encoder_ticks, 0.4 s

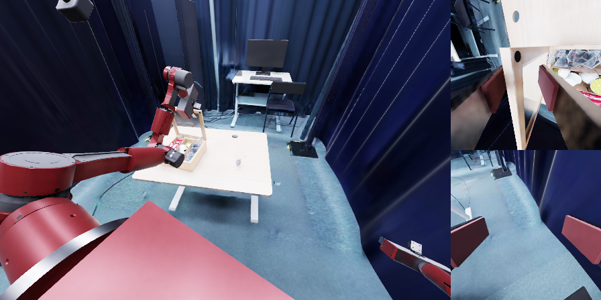R joints 114 -76 -83 -89 16 67 -7, 630 -437 -14, 74 -2 -67, -3 -100 0, 92. L joints -143 -76 94 -93 -8 111 77, 699 598 289, 55 13 -82, -80 -19 -57, 38. Torso joints 431. Base. Head 31 39. Camera 83 30 674, 67 40 -63, 51 -86 0
3348,1186,1106,1041,2233,2810,1974,92,422,1189,3117,995,1957,3309,2927,38,431,0,0,2048,2404,2491

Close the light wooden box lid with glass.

3348,1186,1106,1041,2233,2810,1974,92,457,1186,3107,916,1966,3337,2921,37,431,0,0,2048,2403,2490
